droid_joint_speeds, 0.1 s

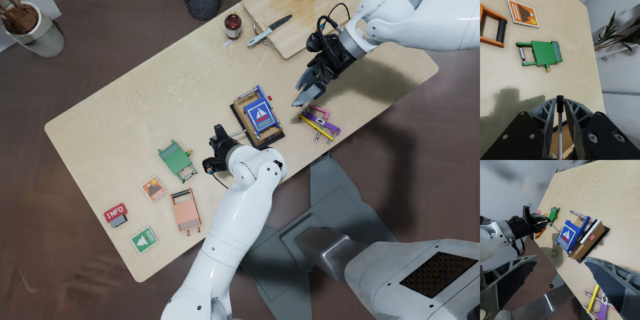R joints 19 -52 -44 -78 117 42 37, 468 -70 208, -3 71 -70, 52 -59 -62, 78. L joints 41 -45 -21 -107 -129 -54 70, 498 177 105, 60 18 -78, 80 -16 58, 12. Camera 304 207 903, 14 -9 -99, -52 -85 0

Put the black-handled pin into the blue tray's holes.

[0.11, -0.08, -0.18, 0.00, 0.07, -0.07, 0.05, 0.00, -0.03, -0.16, -0.03, 0.15, 0.06, -0.33, 0.09, 1.00]
